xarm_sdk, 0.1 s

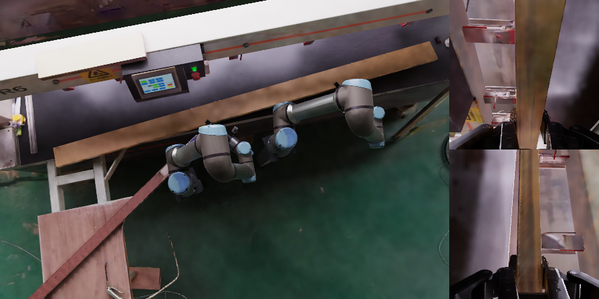R 197 -755 61, 97 26 -1, 1 2 100, 29. L 279 41 48, 89 46 -1, 0 -3 -100, 29. Camera -140 110 1701, 14 -6 -99, -38 -92 0
right.set_servo_cartesian([196.8, -755.4, 61.5, 90.8, 1.1, 105.0])
right.set_gripper_position(282)
left.set_servo_cartesian([279.0, 41.4, 47.9, -90.8, -1.4, -62.6])
left.set_gripper_position(280)

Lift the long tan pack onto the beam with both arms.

right.set_servo_cartesian([210.5, -757.6, 63.6, 90.3, 0.9, 106.2])
right.set_gripper_position(0)
left.set_servo_cartesian([281.0, 40.9, 52.8, -90.7, -1.3, -61.7])
left.set_gripper_position(4)
